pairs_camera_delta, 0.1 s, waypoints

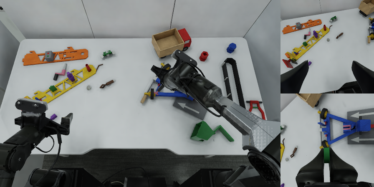R 100 -45 733, -5 -1 100, 84 54 5, 6. L -266 65 630, 10 -32 94, 98 17 -5, 90. Camera 847, -2 -40 -92

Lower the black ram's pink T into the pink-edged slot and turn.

R: position x=+50 y=-32 z=+13 rotation rx=+1.4 ry=+13.1 rz=-5.5 grip=-6 | L: position x=+3 y=-8 z=-8 rotation rx=+1.7 ry=+1.4 rz=+0.4
